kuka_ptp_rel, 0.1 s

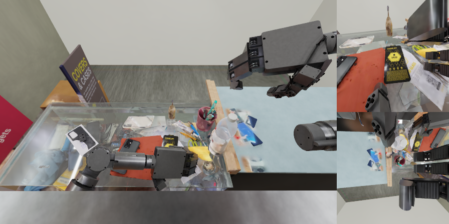R joints -39 82 -98 125 77 -97 151, 385 -253 361, 20 -16 -97, -63 -78 0, 61, tips -59 -57 143, -75 -126 141, -52 -147 140, -6 -90 64. L joints -86 -96 -62 107 -50 -69 -74, 290 -10 42, 47 28 -84, 41 -91 -7, 115, tips -60 52 145, -88 180 129, -66 207 124, -11 105 32. Torso joints 274. Base. Head 0 50. Camera 58 -1 632, 64 0 -77, 0 -100 0

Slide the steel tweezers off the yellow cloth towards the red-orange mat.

R: GRIP(62.9)
L: PTP_REL {A1 -1.05, A2 -0.42, A3 -0.50, A4 -0.65, A5 0.00, A6 -0.34, A7 -0.12}
L: GRIP(118.2)
